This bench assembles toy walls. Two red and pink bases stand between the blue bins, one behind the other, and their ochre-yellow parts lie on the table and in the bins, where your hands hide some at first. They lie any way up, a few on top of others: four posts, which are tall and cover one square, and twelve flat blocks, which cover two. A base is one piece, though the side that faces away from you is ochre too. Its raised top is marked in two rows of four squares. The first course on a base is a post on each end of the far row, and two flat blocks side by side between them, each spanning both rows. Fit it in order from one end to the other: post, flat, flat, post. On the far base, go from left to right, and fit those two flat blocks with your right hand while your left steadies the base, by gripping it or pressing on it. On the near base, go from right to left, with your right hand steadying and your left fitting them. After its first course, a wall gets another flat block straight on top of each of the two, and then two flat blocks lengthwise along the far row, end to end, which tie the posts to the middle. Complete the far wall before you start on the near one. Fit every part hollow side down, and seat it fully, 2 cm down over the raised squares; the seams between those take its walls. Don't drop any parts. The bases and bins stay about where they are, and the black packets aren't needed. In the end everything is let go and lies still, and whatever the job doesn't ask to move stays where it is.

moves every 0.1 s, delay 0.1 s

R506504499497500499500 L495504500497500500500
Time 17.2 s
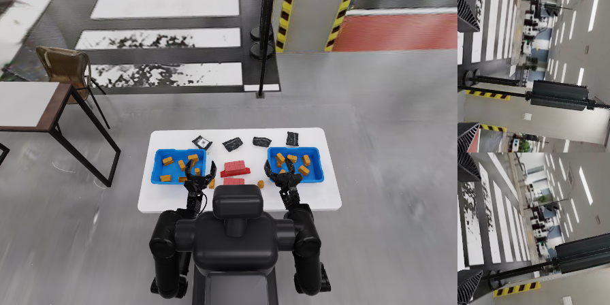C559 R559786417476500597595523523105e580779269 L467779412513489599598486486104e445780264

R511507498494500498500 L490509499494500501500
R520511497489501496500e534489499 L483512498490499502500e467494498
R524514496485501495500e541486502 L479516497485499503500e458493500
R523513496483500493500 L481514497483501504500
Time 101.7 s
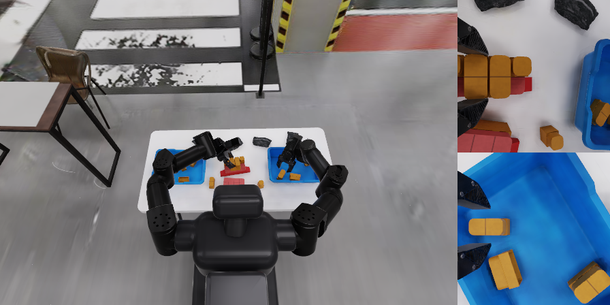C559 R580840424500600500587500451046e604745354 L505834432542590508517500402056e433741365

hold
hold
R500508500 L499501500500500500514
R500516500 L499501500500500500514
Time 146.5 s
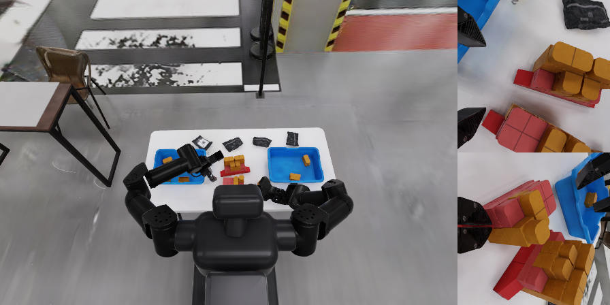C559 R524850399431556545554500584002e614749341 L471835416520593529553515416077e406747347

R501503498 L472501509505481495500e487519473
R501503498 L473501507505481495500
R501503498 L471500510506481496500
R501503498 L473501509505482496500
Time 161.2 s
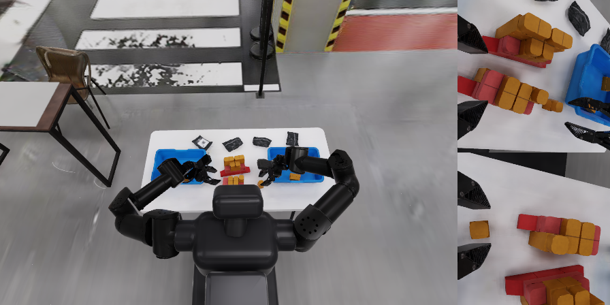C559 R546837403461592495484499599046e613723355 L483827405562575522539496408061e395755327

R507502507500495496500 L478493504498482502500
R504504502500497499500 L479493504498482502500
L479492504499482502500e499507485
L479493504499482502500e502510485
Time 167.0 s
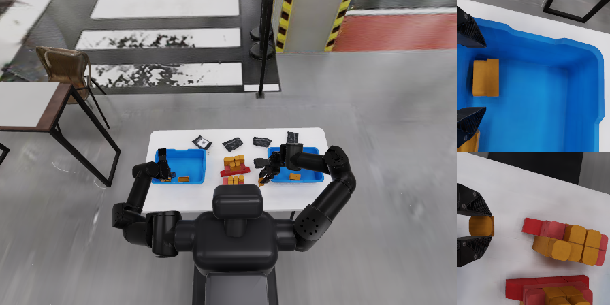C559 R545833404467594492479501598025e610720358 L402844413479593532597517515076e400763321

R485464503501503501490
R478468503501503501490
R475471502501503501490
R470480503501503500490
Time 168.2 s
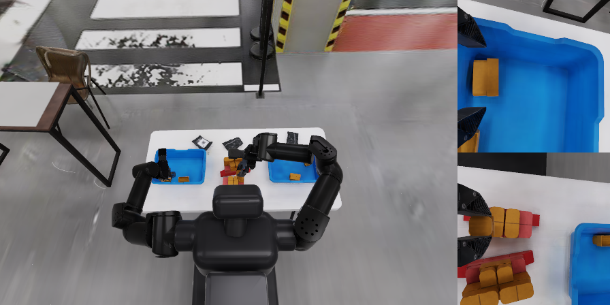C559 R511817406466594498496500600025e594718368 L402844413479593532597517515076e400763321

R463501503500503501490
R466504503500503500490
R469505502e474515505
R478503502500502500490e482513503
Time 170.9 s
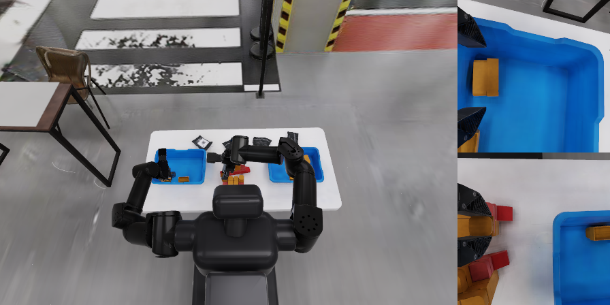C559 R492829407477597501502500600025e568728373 L402844413479593532597517515076e400763321

R501505499
R500504499
R500504499e500509498
R500504500e502510497
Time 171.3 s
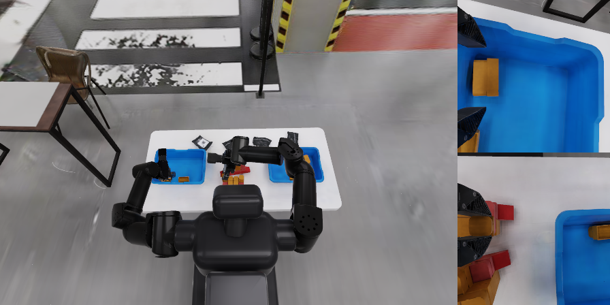C559 R492831407477597501502499600025e568730372 L402844413479593532597517515076e400763321

R499504498499500502490
R501504499499500505490
R503504499500501507490
R504504499500501507490
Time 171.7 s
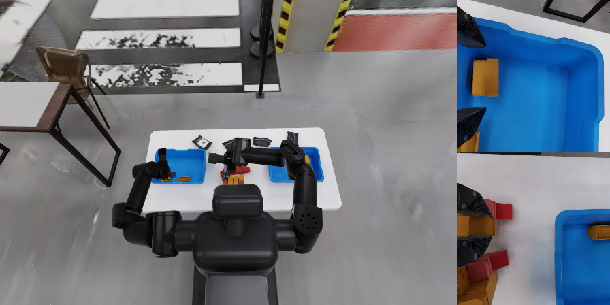C559 R492832407473596501502500600025e571732371 L402844413479593532597517515076e400763321

R503503498500500508490
R502504499500500505490
R501506499
R500506499
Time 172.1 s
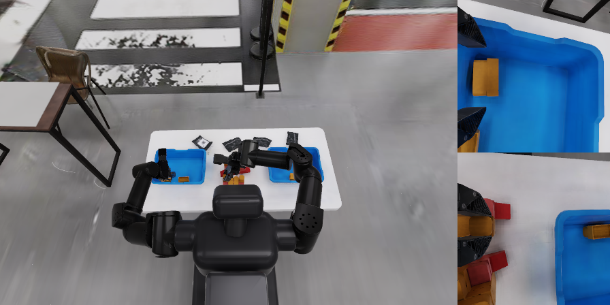C559 R493834407466594501502500600025e577735370 L402844413479593532597517515076e400763321

R501507499
R501505499
R501502499
R501502499
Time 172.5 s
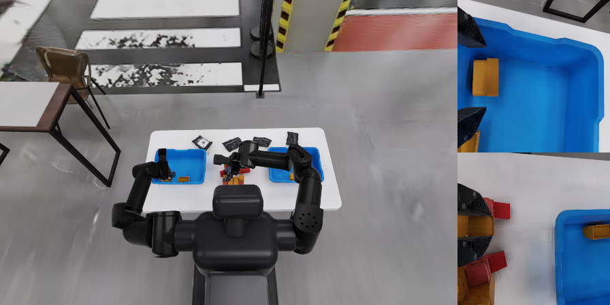C559 R493835407465594501502500600025e577736370 L402844413479593532597517515076e400763322

R501502499
R501502499
R501502499
R501502499
R501502499
R501501499500500500514 L498507503
R500500500500500500514 L497515505
R500500500500500500512 L495523505
R500500500500500500505 L494526506
L495521505
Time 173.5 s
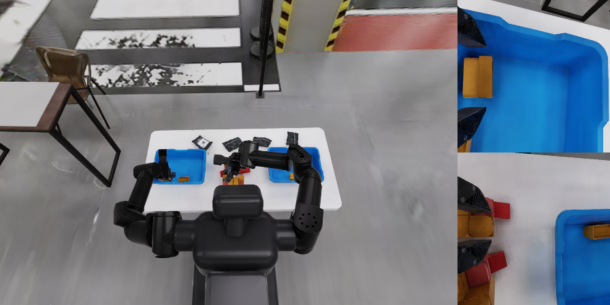C559 R493835407465594501502499600037e577736370 L400852416479592532597517515076e401764324

L497515503
R500493500 L498507502499500500460
R500486500 L499503500499500500460
R506474500502500504500 L499500500500500501460
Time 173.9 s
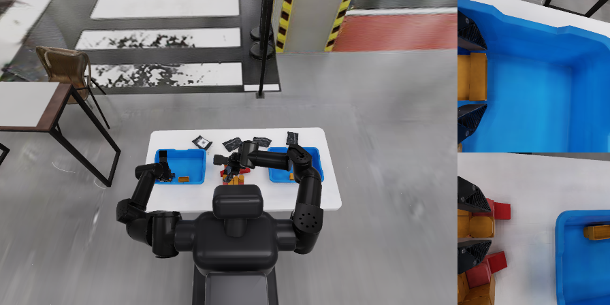C559 R493834406465594501502500600038e580735369 L399855418479593532597517515063e403764326

R512466500505499508500 L499501498500500501460
R510476500504500506500 L499501499500500500460
R507478498506499509540 L500501499500500500460
R510475497509498514540
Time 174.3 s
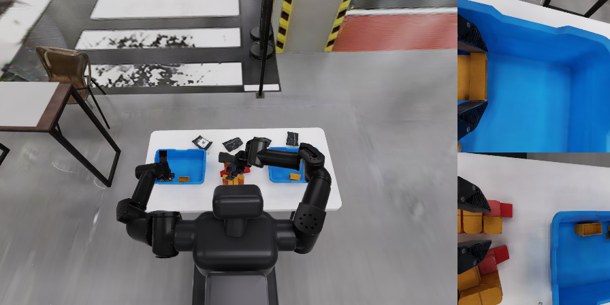C559 R496823406455589507501493600046e592732365 L399855418479593532597517514063e403764326

R518476498511498516531 L499493499
R514478494511497516513e548507466 L499485499
R512481494509498514500e538508468 L502473501500499499490
R510484495507499513500 L506465501499497497490
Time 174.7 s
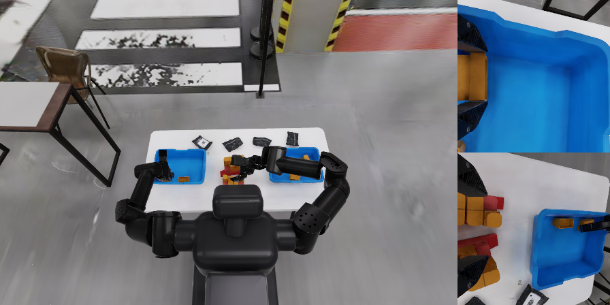C559 R502815407439577518501479598077e608733356 L399852417479593531597517515063e402763326

R508486497507499511500 L506467503500497497490
R510488498506499509500 L514472504500496496490
R509487497506498509500 L526476501499494493490
R511487498507499510500 L531477501498493491490
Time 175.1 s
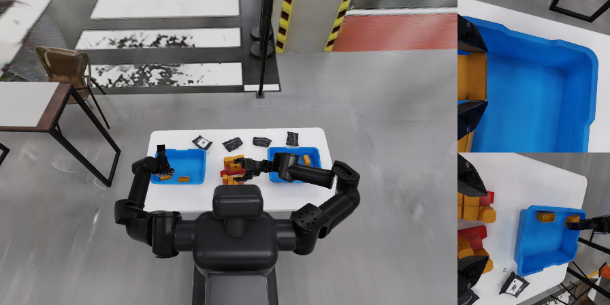C559 R505809406427564523503469595077e617734347 L404840416482595527597513520063e403763326

R508493498504500507500 L518484502499496495490
R510493498503500506500 L520489502499495494490
R511485499506499508500 L529489499497492492490e505502504
R515485500507499509500 L535489499497491490490e504501504
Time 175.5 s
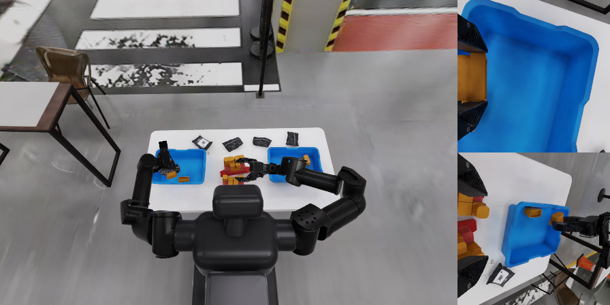C559 R508804405419553526505462592077e622734341 L415834416490597523596504528063e407766328

R512488499505499507500 L531490498496491491490
R511490500503500505500 L534490498496491490490
R509490501503500504500 L530491500497492491490
R506495502 L528491499497491490490e497498500
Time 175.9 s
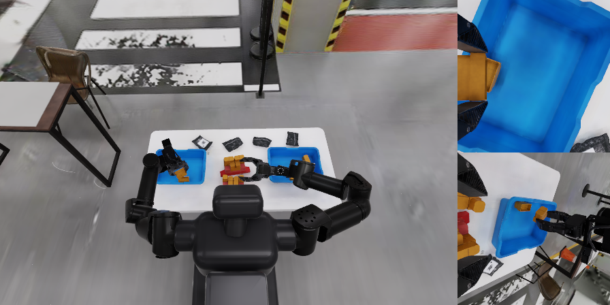C559 R512799404414543528508457590077e625734337 L429830415500599517591493540063e410767330

R503499502 L533490498496490489490e494497498
R501498502 L525493497497493493490
R500498502 L528492499497493491490
R500498501 L533491498496490489490
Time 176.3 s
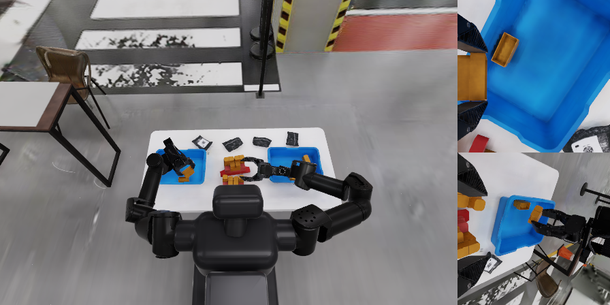C559 R513799404414542529508456590077e626734336 L440827414512598513584483552063e410767330

L526492498497492491490e495497498
L526492497497493492490e494497498
L530491497496491490490
L528492498497493491490
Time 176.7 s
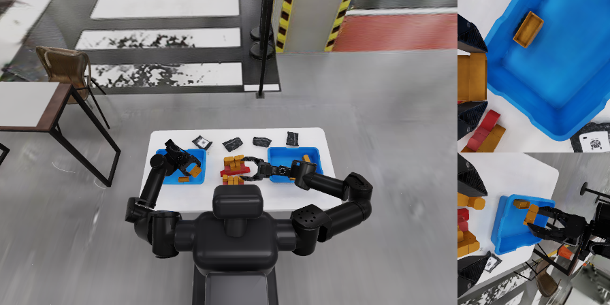C559 R513798404414542529509456589077e626734336 L454823413526596510571473565063e410768329

L526493497497492491490
L531490498496490489490e497500497
L529491498497493491490e492495499
L525492498497493493490
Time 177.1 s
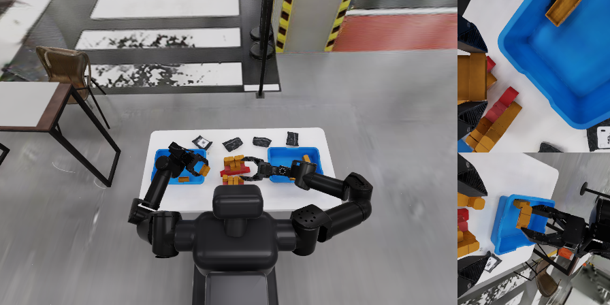C559 R513798404414542529509456589077e626734336 L464820412538592509559469574063e412771327

L534489498497491490490
L532491497497492490490e502502498
L530491497497493491490e498499500
L531490498497493492490
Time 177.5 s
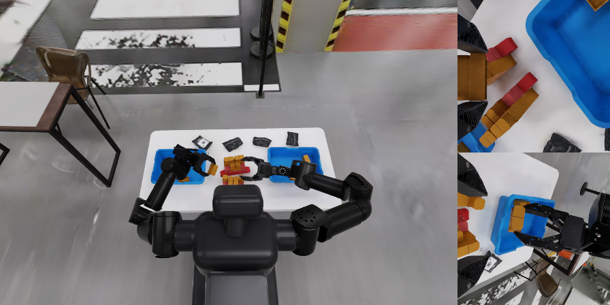C559 R513798404414542529509456589077e626734336 L476817412548587510545466583063e414772327

L538488497497493491490
L535489496497493491490e506503501
L530490497498494493490e500499503
L523493498498496496490
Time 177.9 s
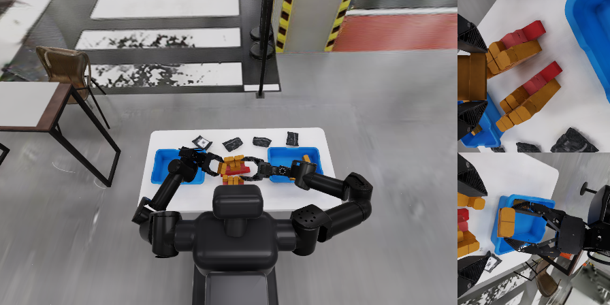C559 R513798404414542529509456589077e626734336 L489813411556582512533465588063e416773327

L521492499499497496490
L517493499500498496490
L511496499e493494505
L509498499499499499490e491491507
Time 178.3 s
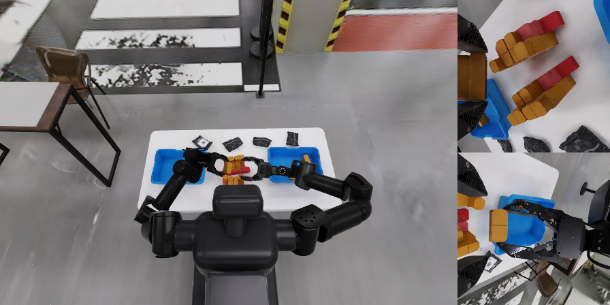C559 R513798404414542529509456589077e626734336 L496811410560579513528465589063e418774327

L507497501500499500490
L510495500500499498490
L508496500
L508496500500499499490e497496504
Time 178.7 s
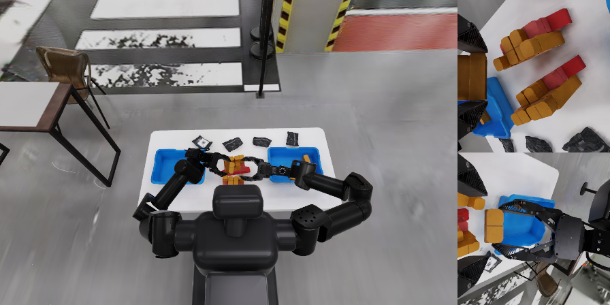C559 R513798404414542529509456589077e626734336 L499810410561578513526465590063e416772329

L509497499500499499490e496495505
L505497500
L503498500
L501498501
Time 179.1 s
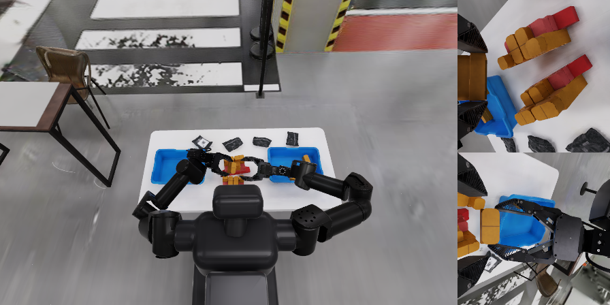C559 R513798404414542529509456589077e625734336 L501809410561578513524465591063e416771330

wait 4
R493504503
R486508506
R483509506
R486509505
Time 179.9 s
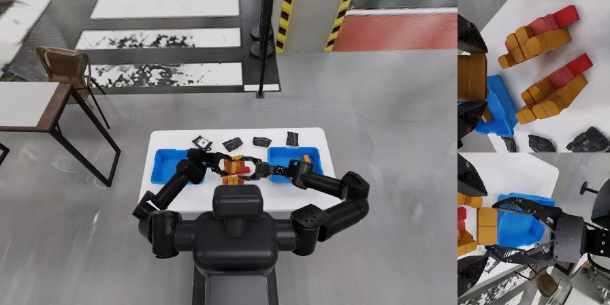C559 R509800406414542529509456589077e623736338 L502809410562578513524465591063e416771330

R489507504499500501500
R490506503
R492505503
R494503501
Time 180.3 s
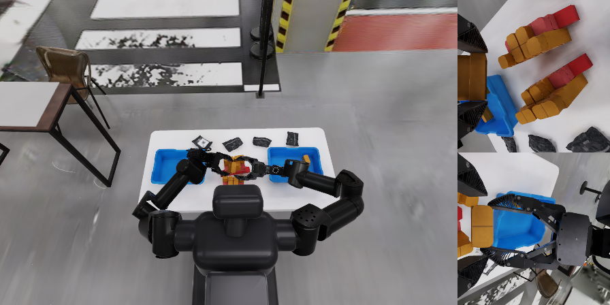C559 R505803407414542529509457590077e620738341 L502809410562578513524465591063e416771330

R495503501
R494503502
R493504502
R494503502
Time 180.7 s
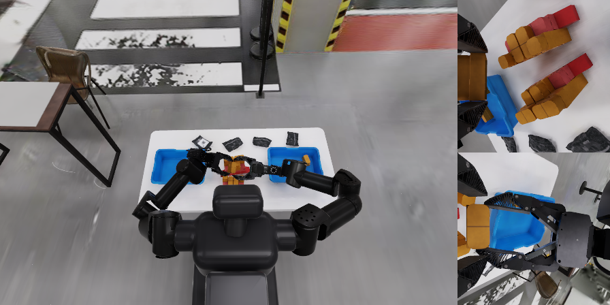C559 R503803408414541529509457590077e619739342 L502809410562578513524465591063e416771330

R497502501500500500460
R499501500500500500460
R499501500500500500460
R499501500500500500460
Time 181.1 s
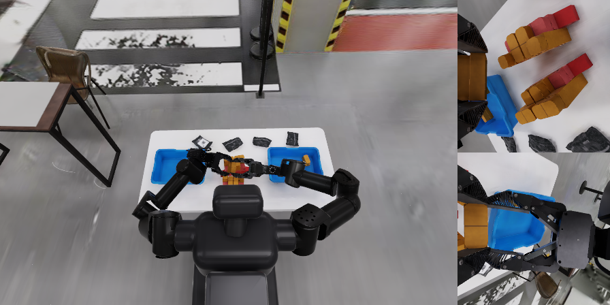C559 R502804408414541529509457590057e618740343 L501809410561578514524465591063e416771330

R499501500500500500460
R499501500500500500460
hold
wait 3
L500500500500500499515
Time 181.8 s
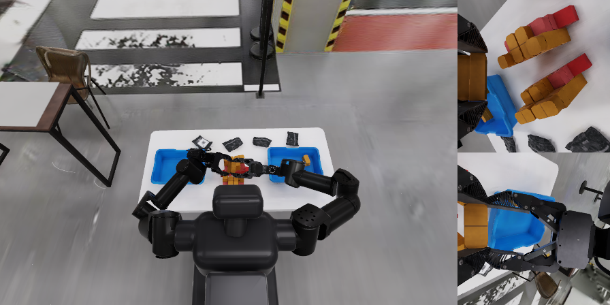C559 R502804408414541529509457590057e618740343 L501809410561578514524465591063e416771330

L500500500500500499515
L500500500500500500513
L498501500500499501506
hold
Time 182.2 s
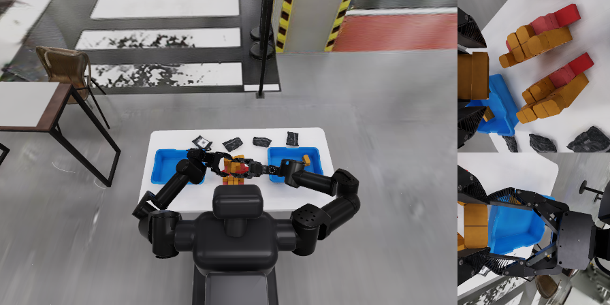C559 R502804408414541529509457590057e618740343 L502809410562577514524465591076e416771330

hold
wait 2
L495495499
L491489498
L481483499501502501484
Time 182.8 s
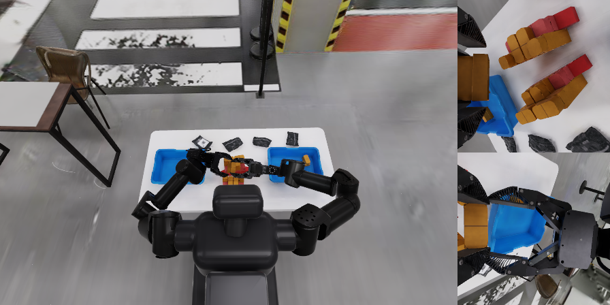C559 R502804408414541529509457590057e618740343 L500808410561578514524465591076e415771330

L473480498503504503484
L477484500503502503487
R501504499498500498490 L477491501506506506495
R501508497496501496490 L472498500508510510500
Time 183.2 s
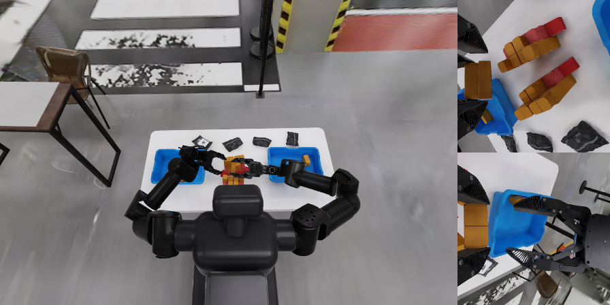C559 R502805408414542529509457590057e618740343 L491802408559580513530463588061e408767329

R501511496493501492490 L468502502509511512500e475476503
R501514494490501489490 L472504501509512512500e477476503
R500513495489501488490 L474506502510512513500
R499512494488500487490 L476507502510512513500
